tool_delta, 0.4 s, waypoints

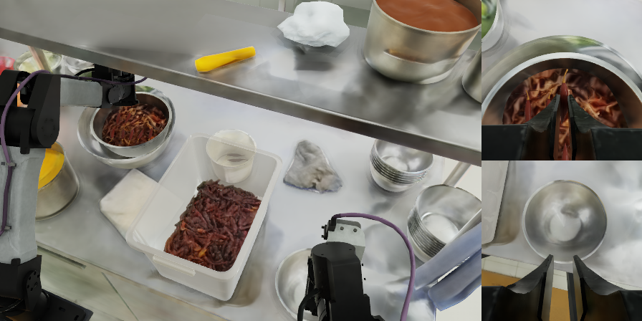R 149 665 245, 11 68 72, 99 0 -16, 21. L -324 740 838, 3 56 83, 100 -1 -3, 9. Camera 872, 0 78 63, 100 0 0

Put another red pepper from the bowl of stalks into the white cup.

R500500500500500500501 L507501497500502500497
